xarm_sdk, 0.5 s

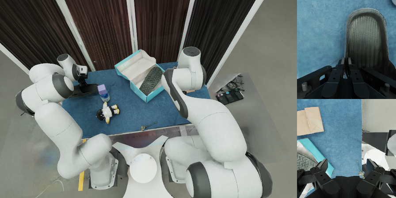R 333 -250 320, 1 -1 -100, -100 -2 -1, 85. L 606 432 59, 5 -6 -100, -100 -6 -5, 6. Camera -137 -40 1133, 47 -3 -88, -7 -100 -1
right.set_servo_cartesian([332.8, -250.4, 319.6, -179.5, -0.8, -89.0])
right.set_gripper_position(850)
left.set_servo_cartesian([605.7, 431.5, 58.9, -177.3, -3.4, -86.7])
left.set_gripper_position(55)

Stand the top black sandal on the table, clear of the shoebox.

left.set_servo_cartesian([608.5, 433.2, 44.1, -177.1, -3.1, -86.8])
left.set_gripper_position(3)
